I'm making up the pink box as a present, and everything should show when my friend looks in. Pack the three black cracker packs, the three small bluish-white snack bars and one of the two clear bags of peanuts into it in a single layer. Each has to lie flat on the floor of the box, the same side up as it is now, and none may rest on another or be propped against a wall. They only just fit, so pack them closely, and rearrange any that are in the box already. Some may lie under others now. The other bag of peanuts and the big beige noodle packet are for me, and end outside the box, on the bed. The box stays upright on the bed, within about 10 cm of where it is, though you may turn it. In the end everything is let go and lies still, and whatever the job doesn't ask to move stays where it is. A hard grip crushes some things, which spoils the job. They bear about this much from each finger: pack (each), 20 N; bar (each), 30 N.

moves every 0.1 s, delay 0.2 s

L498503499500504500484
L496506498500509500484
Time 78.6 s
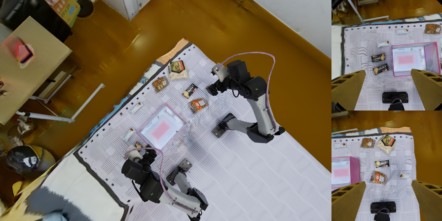C584 R566695310466585540574498567094 L466697212466589532572503569094

L492511497500516499491
L490516498499522499500
L489519500499527498500
L491519501500530498500
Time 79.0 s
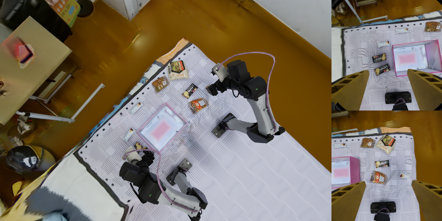C584 R566695310466585540574498567094 L463699210469589534578504563079

L492518501501531499500
L494517501501532499500
L496517501501533499500
L497517500501533498500
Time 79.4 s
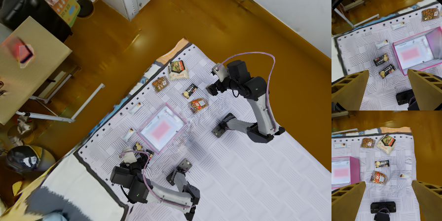C584 R566695310466585540574498567094 L457705209478590538591504542079

L497514499501532498500
L497511499502531499500
L498510499502531499500
L499512498502531499500
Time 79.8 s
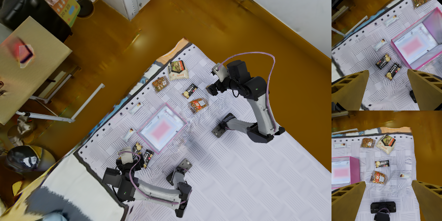C584 R566695310466585540574498567094 L451712208490591541599504515079

L499512497503531501500
L499513497504531502500
L499513497504530503500
L498514498503530503500
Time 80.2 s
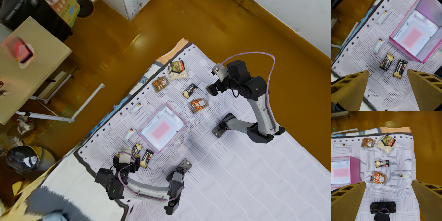C584 R566695310466585540574498567094 L446718207499591541599507487079

L498519497502529502500
L498523496501529500500
L500531495500525495500
L500537495498522492500
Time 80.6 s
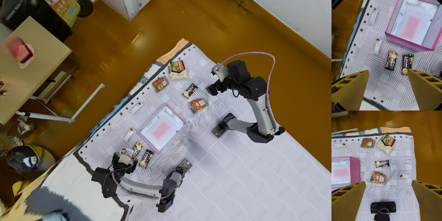C584 R566695310466585540574498567094 L442724206506591541591512460079

L504531495497516491500
L506532495497510492500
L508529496498506494500
L510530497499503494500
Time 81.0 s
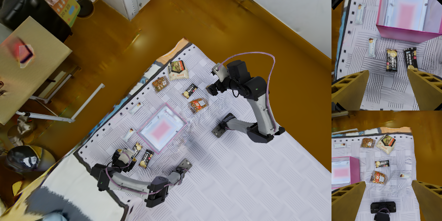C584 R566695310466585540574498567094 L439736206517591537583507445079

L509527498499502494500
L507523499500501495500
L506520500500501495500
L507519499500501495500
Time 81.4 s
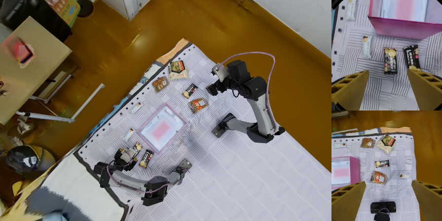C584 R566695310466585540574498567094 L440744206518592536582506443079

L508517499500501495500
L509516499500501494500
L510513499500501494500
L510513499499501494500
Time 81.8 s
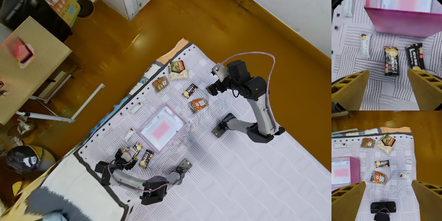C584 R566695310466585540574498567094 L440748206518592536582507443079

L511513499499501494500
L511512499499500494500
L511510498500500493500
L511507498500500493500
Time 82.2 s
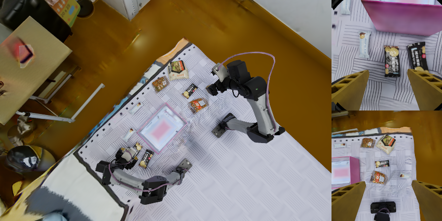C584 R566695310466585540574498567094 L439751206517592536582507443079

L511505499500500493500
L512504499500500493500
L512504499500500493500
L512504499499500493500
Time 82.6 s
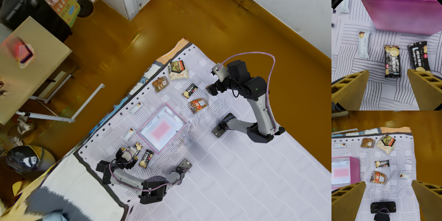C584 R566695310466585540574498567094 L439751206517592536582508443079

L512504499500500493500
L511502499500500494500
L509500499500500495500
L505498500
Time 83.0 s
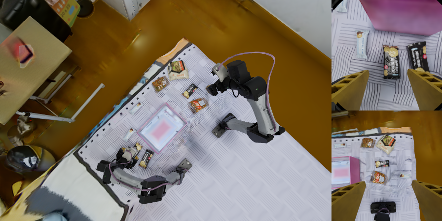C584 R566695310466585540574498567094 L441753205520591535582504443079

L502498501
L500498501
L498498501
L498498501
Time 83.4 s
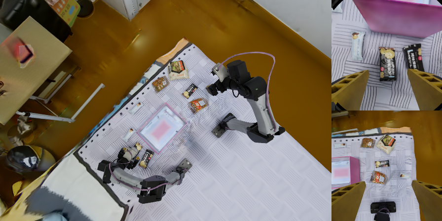C584 R566695310466585540574498567094 L443753205524591535582501443079

L497498501
L497498501
L498499501
L498499500
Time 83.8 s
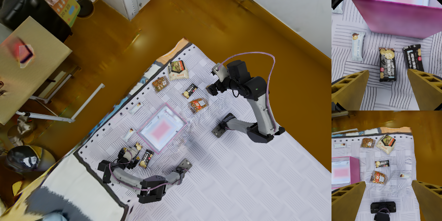C584 R566695310466585540574498567094 L443753205524591535582501443079

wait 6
L499503500
L499507500
L500519499
L501530498
L502528498
L500528498
